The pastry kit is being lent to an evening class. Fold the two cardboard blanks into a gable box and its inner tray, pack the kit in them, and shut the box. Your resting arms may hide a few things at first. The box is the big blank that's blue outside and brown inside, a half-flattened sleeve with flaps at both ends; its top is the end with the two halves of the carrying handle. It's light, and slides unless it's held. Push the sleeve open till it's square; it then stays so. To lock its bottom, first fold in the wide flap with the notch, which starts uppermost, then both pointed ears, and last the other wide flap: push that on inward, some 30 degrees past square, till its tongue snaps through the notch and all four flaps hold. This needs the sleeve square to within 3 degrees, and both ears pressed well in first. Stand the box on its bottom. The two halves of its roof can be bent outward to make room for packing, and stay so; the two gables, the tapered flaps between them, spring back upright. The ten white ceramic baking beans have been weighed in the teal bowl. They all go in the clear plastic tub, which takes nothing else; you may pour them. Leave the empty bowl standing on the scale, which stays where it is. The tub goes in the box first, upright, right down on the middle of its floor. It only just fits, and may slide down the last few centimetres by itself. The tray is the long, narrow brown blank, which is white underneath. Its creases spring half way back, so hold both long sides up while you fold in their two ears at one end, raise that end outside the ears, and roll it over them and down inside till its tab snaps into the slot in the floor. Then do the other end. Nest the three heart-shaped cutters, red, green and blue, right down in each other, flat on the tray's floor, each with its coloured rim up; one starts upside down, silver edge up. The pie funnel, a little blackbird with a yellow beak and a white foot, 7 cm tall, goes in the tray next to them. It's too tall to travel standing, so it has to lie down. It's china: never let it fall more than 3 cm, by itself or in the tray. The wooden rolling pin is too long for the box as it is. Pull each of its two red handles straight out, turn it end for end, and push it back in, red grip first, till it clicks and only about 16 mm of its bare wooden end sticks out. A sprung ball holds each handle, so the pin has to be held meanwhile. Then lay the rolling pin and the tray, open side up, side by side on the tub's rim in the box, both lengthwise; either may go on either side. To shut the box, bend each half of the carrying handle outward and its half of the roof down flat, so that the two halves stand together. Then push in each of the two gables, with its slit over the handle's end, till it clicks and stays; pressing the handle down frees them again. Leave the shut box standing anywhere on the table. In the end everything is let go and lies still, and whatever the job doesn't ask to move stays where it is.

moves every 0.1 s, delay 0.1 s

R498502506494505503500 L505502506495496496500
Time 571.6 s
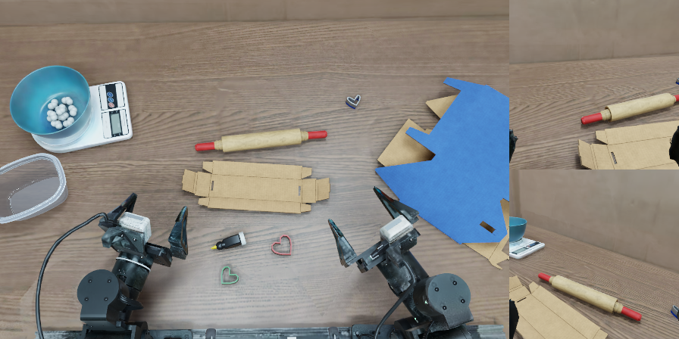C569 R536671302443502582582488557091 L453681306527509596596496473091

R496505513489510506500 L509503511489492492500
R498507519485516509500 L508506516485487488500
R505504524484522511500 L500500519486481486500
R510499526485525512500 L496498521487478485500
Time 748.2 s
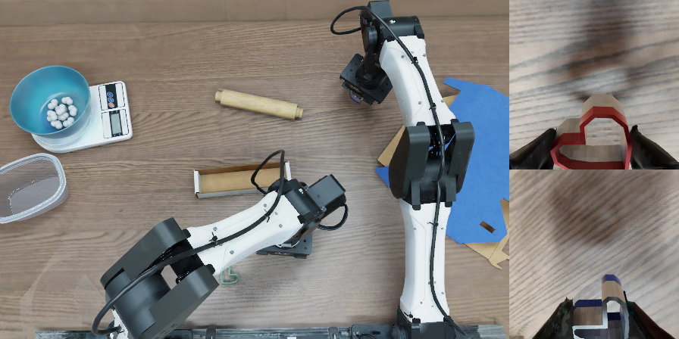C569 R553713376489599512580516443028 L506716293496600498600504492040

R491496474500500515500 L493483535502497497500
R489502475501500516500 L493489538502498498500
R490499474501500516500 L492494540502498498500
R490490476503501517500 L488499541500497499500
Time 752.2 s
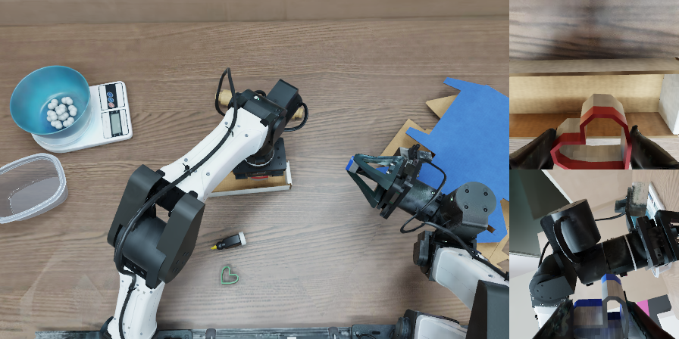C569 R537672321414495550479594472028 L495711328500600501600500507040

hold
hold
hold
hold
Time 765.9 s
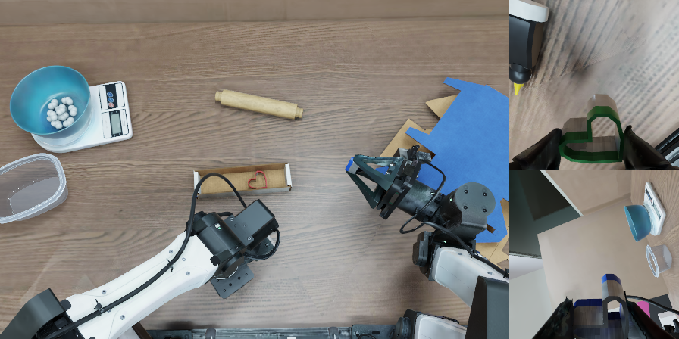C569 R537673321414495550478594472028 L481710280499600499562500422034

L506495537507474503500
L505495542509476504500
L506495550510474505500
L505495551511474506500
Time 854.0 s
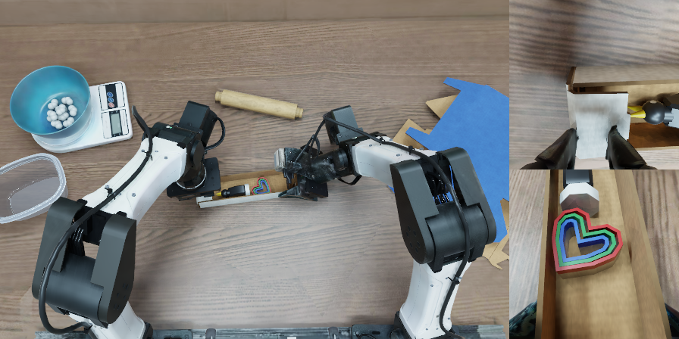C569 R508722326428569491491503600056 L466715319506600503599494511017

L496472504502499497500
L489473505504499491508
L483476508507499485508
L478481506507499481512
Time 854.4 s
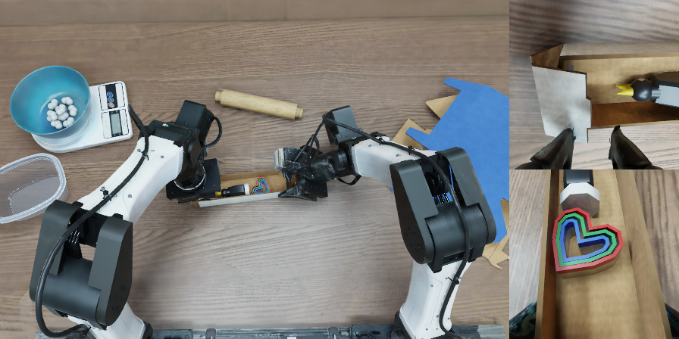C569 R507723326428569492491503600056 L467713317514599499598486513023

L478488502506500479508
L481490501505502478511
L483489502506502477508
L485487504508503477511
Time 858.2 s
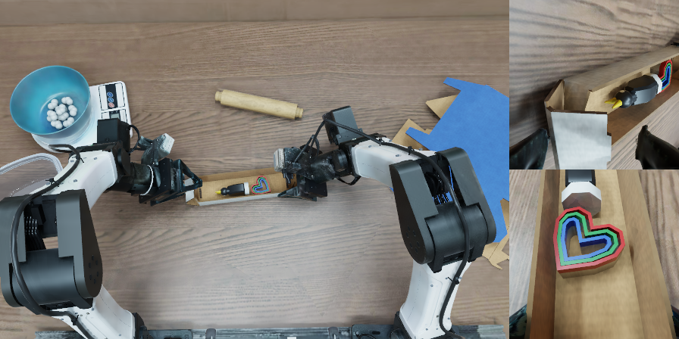C569 R507723327428569493491500600060 L462716322568572513572431506051

R500498498 L509507491495500499500
R500498498 L512504492496501499500
R500498499 L511502493497501499500
R500498499 L509500495
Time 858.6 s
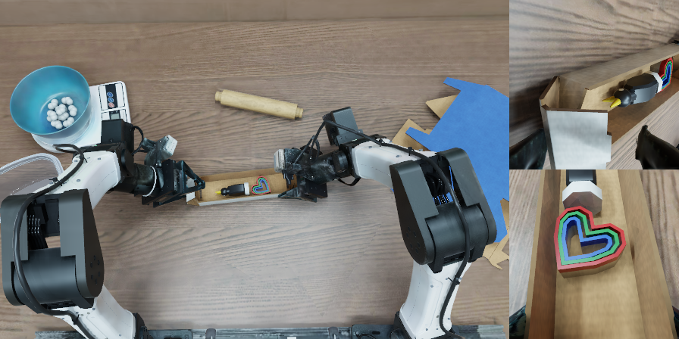C569 R507723326428569493491501600060 L464716321568572511572431507051

L509500495498500498500
L509499494498500496500
L509499494498499496500
L511497496499499494500
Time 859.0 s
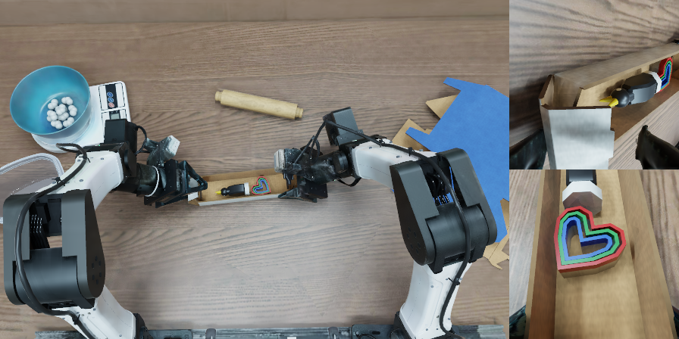C569 R507723326428569493491501600060 L465717321568572510572431508051

L513495498500500492500
L512494498500500492500
L512494497500501492500
L512495496499501493500
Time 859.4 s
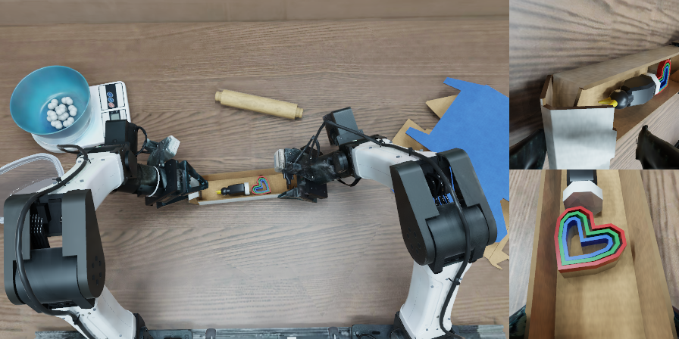C569 R507723326428569493492501600060 L465717321569572511571430509051

L511495496499501493500
L511495496499501493500
L511495496499501493500
L510496496499501494500
L507498497500501496500
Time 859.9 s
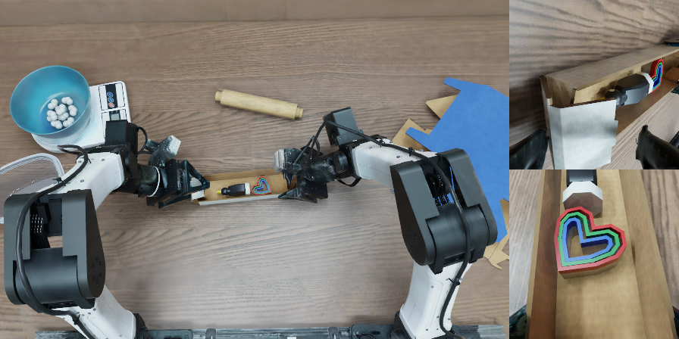C569 R508723326428569493492502600060 L467716321572569511568428509052

L504499498
hold
hold
hold
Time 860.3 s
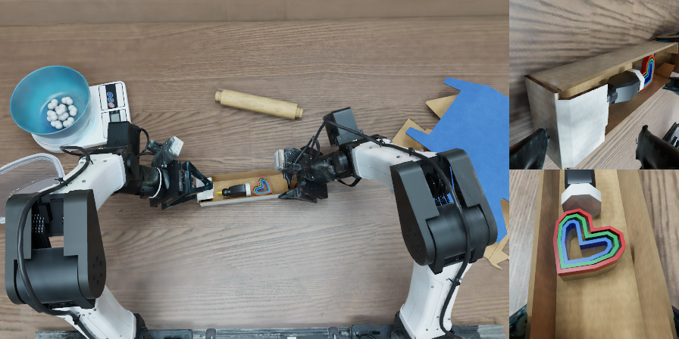C569 R507723326428569493492502600060 L468715320574567511566425508052

hold
L498503501500501500495
L496506503500503499495
L496506503500502499490
L495503505502502500491
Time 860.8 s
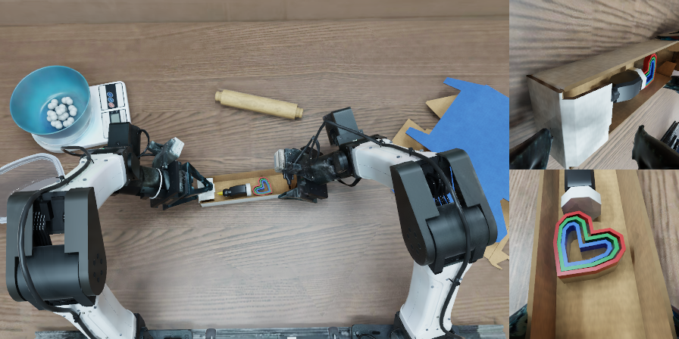C569 R507723326428569493492502600060 L468716320575566509565425509046

L496498507503501504493
L499496509504502508500
L499496510504502511500
L498496511504501514500
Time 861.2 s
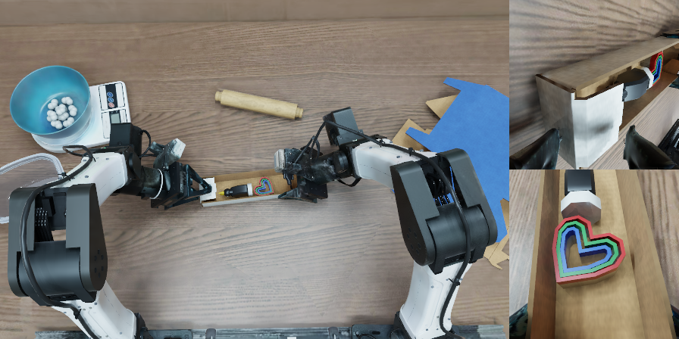C569 R507723326427568493491502600060 L469717320574567508567426507037

L495496511503500515495
L494497510502499516495
L494498510502499516500
L494500509502499515500
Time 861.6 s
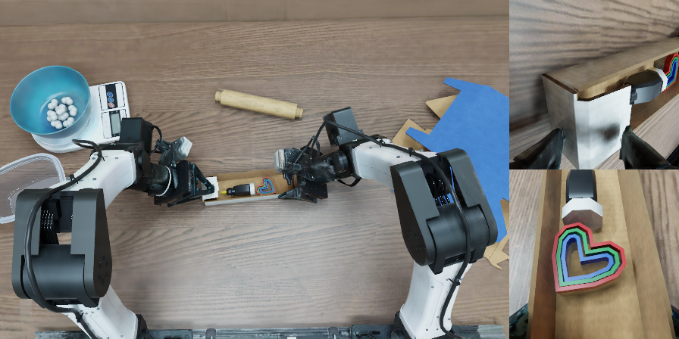C569 R507722326427568492491502600060 L469718320566575506575434506033

L494501509502499515500
L493502508501498516500
L492501508501498517500
L492501508501498517500
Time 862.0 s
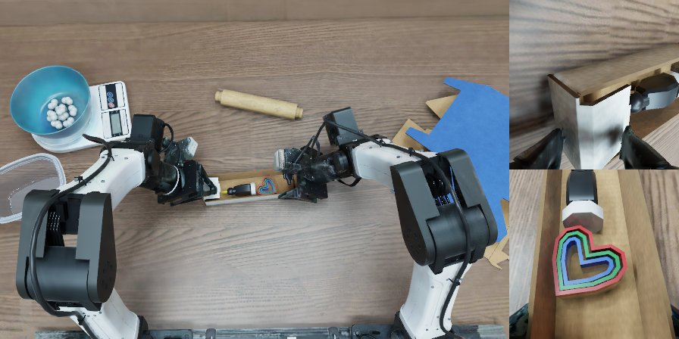C569 R507722326427568492491502600060 L470720320557582505582443507033

L490501508501498517495
L490501508501498517495
L490500508501499518493
L490500508501499518495
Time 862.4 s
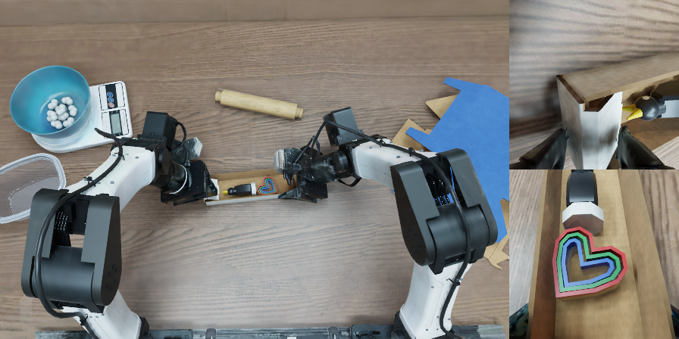C569 R507722326427568492491502600060 L470721320546589503588454508028

L488500507501498519495
L486500506501497519500
L486500506501497515500
L487499507502497511500
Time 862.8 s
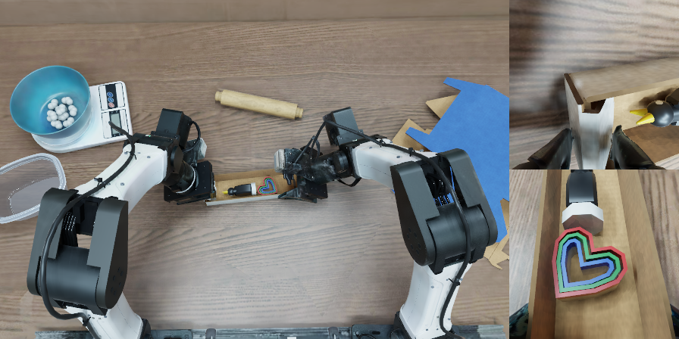C569 R507722326427568492491502600060 L469722319533594501594467508022

L487498508502498508500
L487497508502498508500
L487497509503498507500
L488497509503498507500
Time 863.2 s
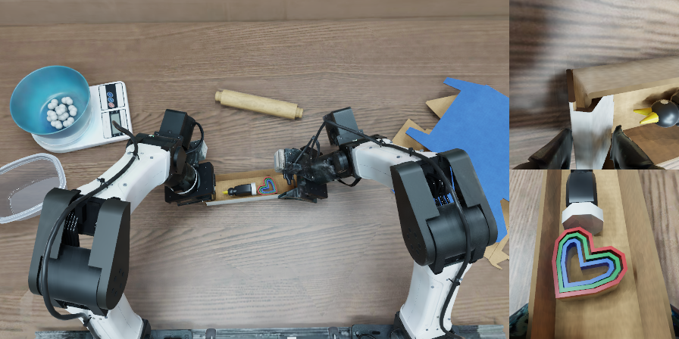C569 R507722326427568492491502600060 L469722319531595501595469509022

L489498509503499506500
L490498507502499506500
L491499504502499504500
L494500502501499503500
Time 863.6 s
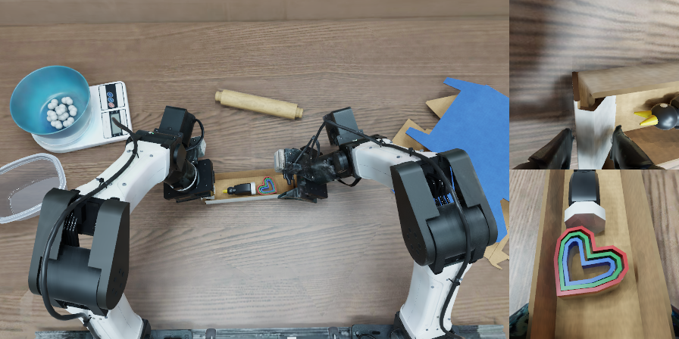C569 R507722326427568492491502600060 L468721320528596502595471508022

L496501500
L496501500
L497500500
L497500500
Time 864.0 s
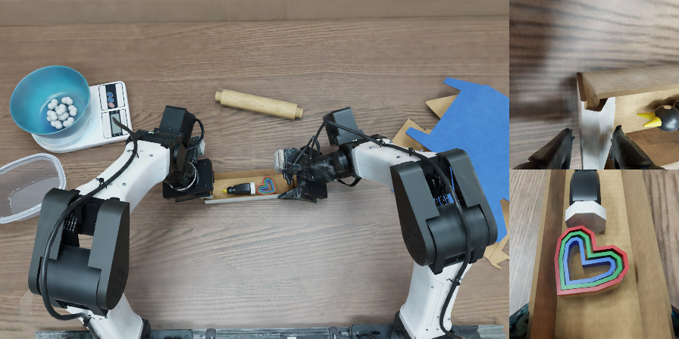C569 R507722326427568492491502600060 L467721321527596503596473508022

hold
hold
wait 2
L501501501500500505500
L504502502499501510500
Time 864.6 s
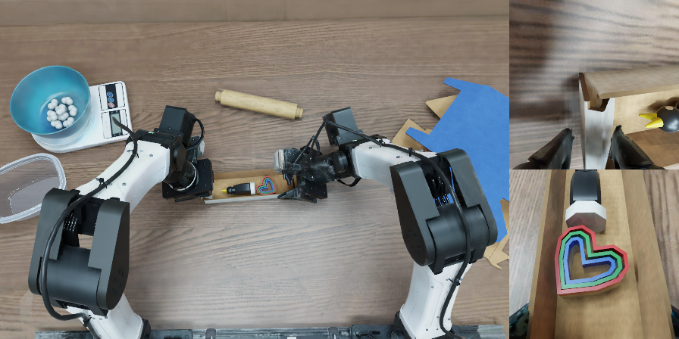C569 R507722326427568492491502600060 L467721321526597503596474508022

L504502503499501509500
R500501500501500499495 L505503502499501510500
R500501500501500499495 L505506500497500511500
L504507498496500514495
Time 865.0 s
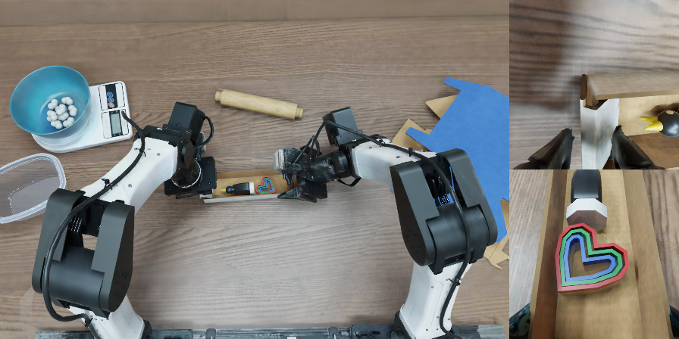C569 R507722326427568493491501600058 L466719322515599504599485508022

L502508497496499514495
L501508496497499510500
L500508496497498506500
L501509496496499503500
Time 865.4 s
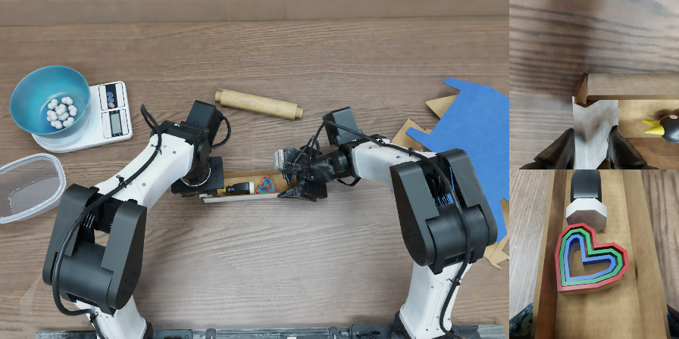C569 R507722326427568493491501600057 L466719322502600504600497508018

L501509496496500501500
L502509496496500501500
L503509496496500501500
L502509496497500501500
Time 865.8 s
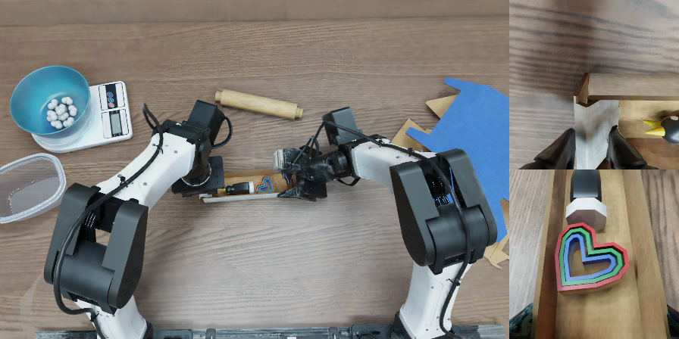C569 R507722326428569493491500600057 L466719322501600503600499509018

L501507496
L502503497499501499495
L503501497499501499495
L502501497499500499492
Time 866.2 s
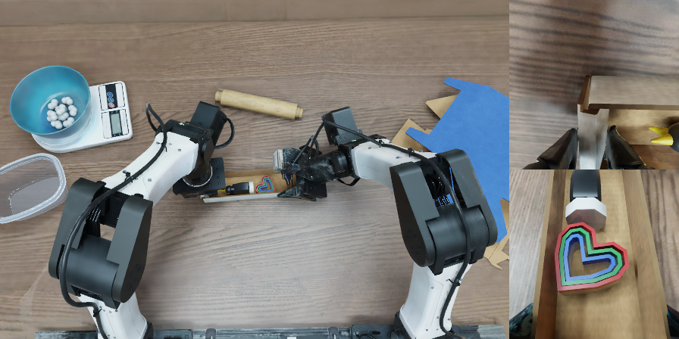C569 R507722326428569493491500600056 L466721322499600501600501509015

L501501498499500499493
R500501498 L502501498
R500501498 L502501498
R500501498 L502501498
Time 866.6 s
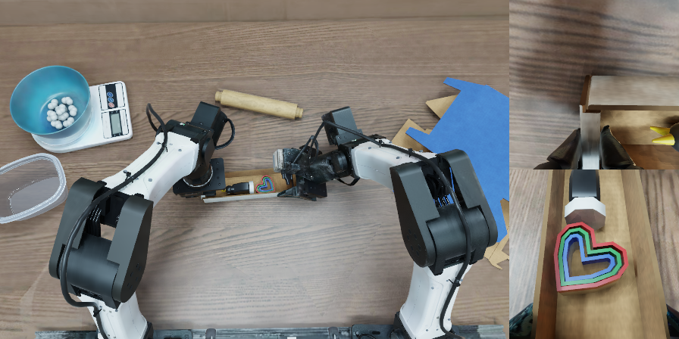C569 R507722326428569494491500600056 L466721321499600501600501509009

R500501497 L502501498
R500501497 L502501498
R500501498 L501501498
R500500498
R500501498
R500500498 L501501498
R499500498 L501501498
R499500498
R500500498
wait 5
R499500499500499501518
R499500499500499501518
R499500501500500501509
R499499502
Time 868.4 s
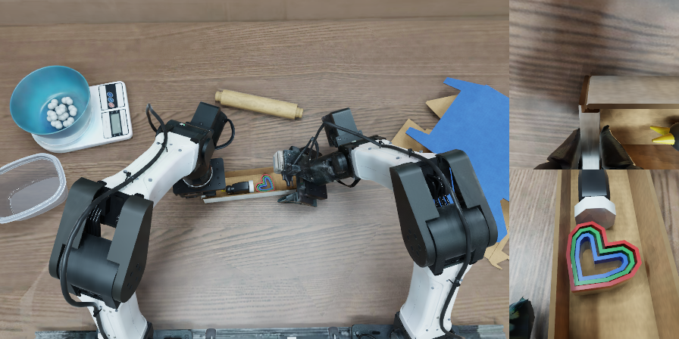C569 R507723325428569493491501600074 L466721321499600501600501510008

R499500502
R499500502
R503490507502500501500
R507481511504501501500
R520467514504499499500
R532455517505497496500
R537452517506494494500
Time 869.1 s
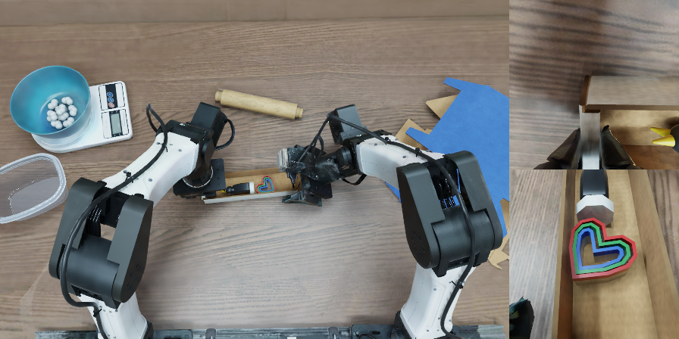C569 R511718325429569489491507599074 L466721321500600500600500509008

R537456515508492493500
R525472514494508492500
R514485516481526491500
R507492513466541489500
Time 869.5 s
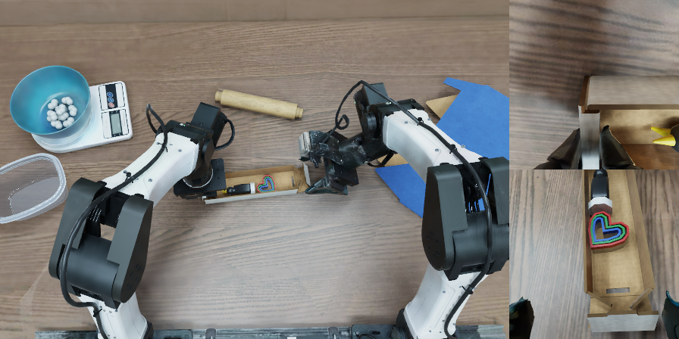C569 R520708325432571483492516598074 L466721321500600500599500511008

R505493511456550488500
R504492511452555488500
R504493512450557488500
R504494510449558488500
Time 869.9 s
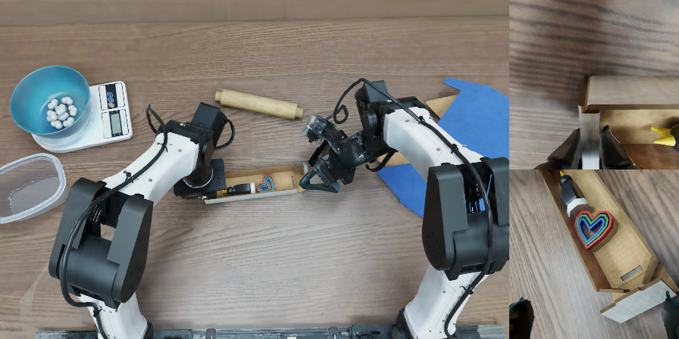C569 R521707326432571482536554576074 L466721321500600500599500511008

R503494511448558488500
R505498510463542490495
R507501510478527493495
R508505509490514495490
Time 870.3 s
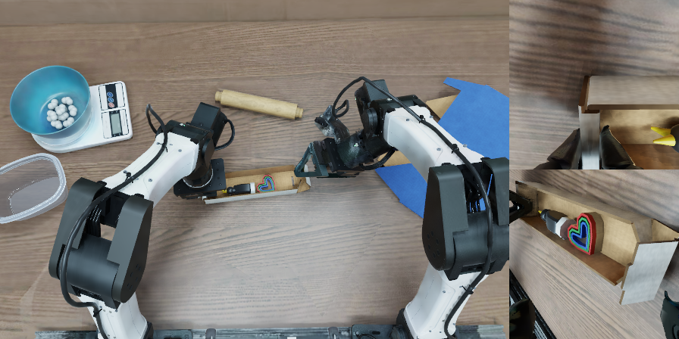C569 R521707326430569482566573520071 L466721321500600500599500511008

R509507509495508495491
R510510507496505496495
R509510506497504496500
R508510508500502496495
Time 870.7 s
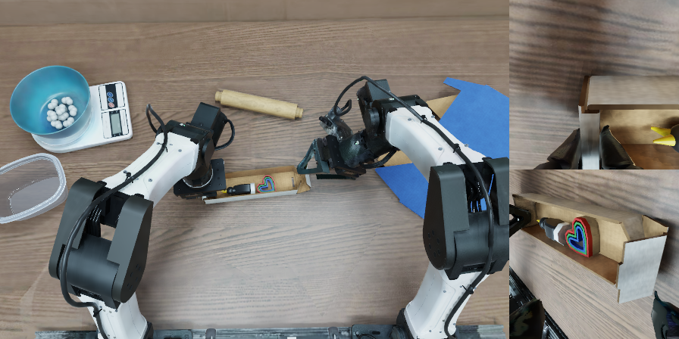C569 R522707327429569483568573510061 L466721321500600500599500510008

R507509509502501497495
R507509508501501497493
R507509508501501496495
R506509507501501496500
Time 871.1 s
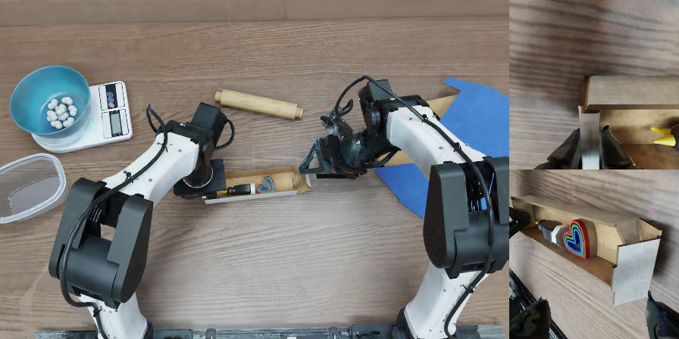C569 R522707327429569483568573510054 L466721321500600500600500510008

R506508507501501496500
R506508507501501497500
R506508506501501497500
R505507506501501497500
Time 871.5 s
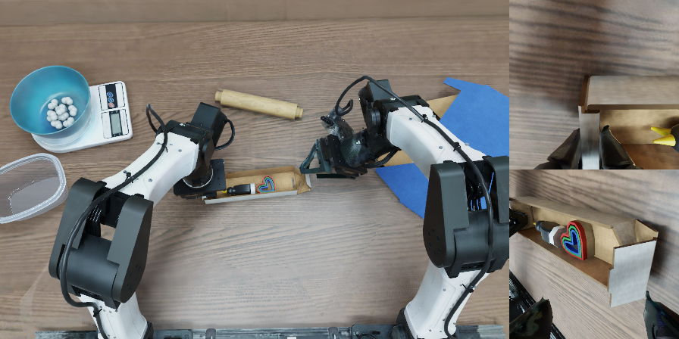C569 R523708328430569484569572510053 L466721321500600500600500510008

R504504504
R502501503
R501499503
R500499503
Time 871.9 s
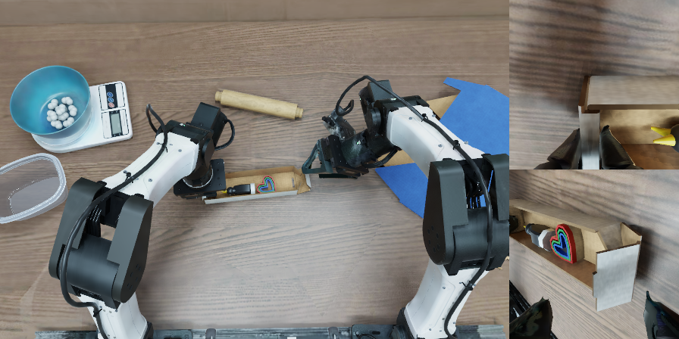C569 R524710328431571484570570510053 L466721321500600500600500509008

R499499502
R499498502
R499498502
R499498501
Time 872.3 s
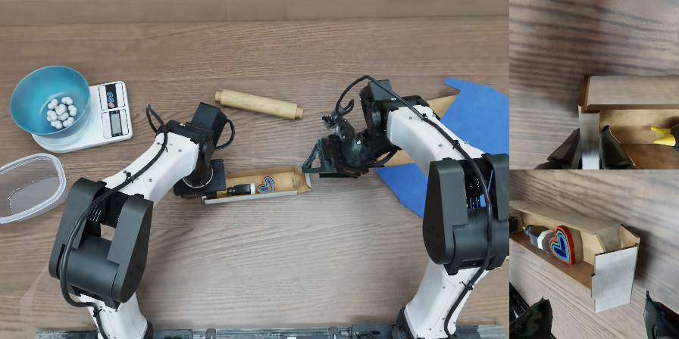C569 R524710329431571485571570510053 L466721321500600500600500509008

hold
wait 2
R497511495498501500500
R493523491496502500500
R491528487495502500500
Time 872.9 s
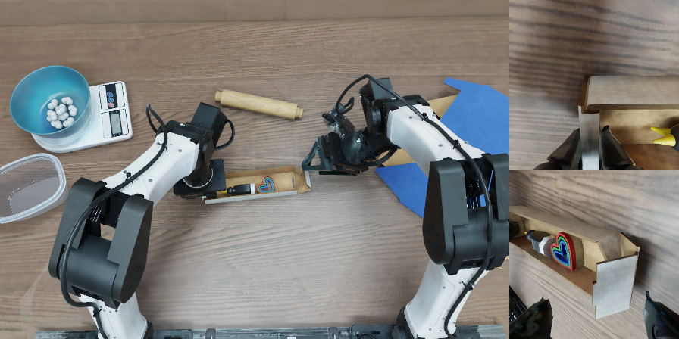C569 R524710331431571488570570512053 L466721321500600500600500509008

R490529482492502499500
R487519486495501500500
R486511491497501500500
R490508491497501500500
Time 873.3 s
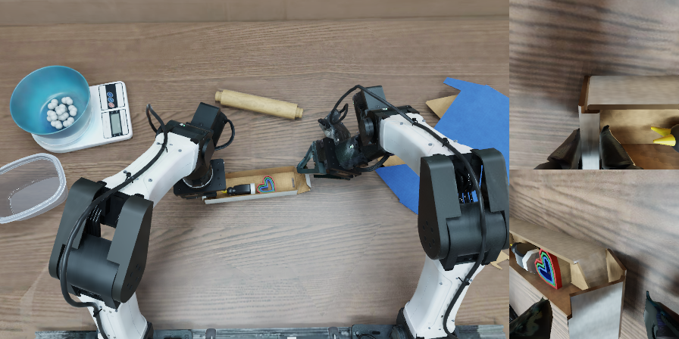C569 R521716331431571490571570509053 L466721321500600500600500509008

R494507488495500500500
R496507486495500499500
R497507486496499499500
R492506485496498500500
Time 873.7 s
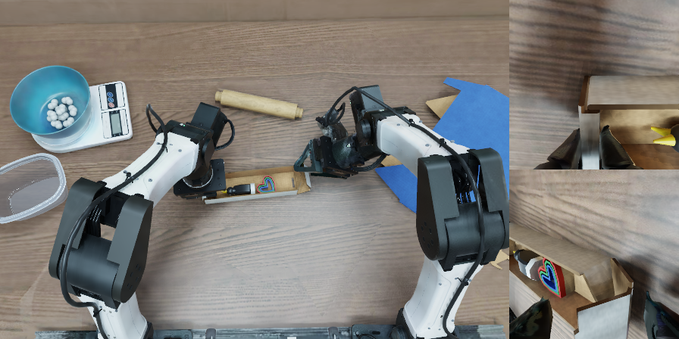C569 R520716332430571491571570508053 L466721321500600500600500509008

R487504484497497500500
R486499489
R488496493500499500500
R491495494499500500500
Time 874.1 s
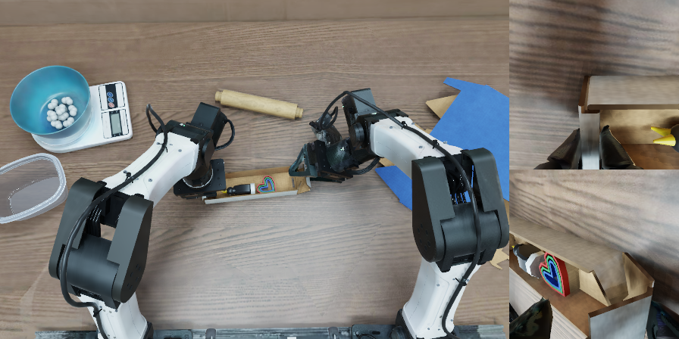C569 R517717330431571488571570508053 L466721321500600500600500509008

R492495493499500501500
R493495492498500502500
R493494492498500503500
R491492493499500505500
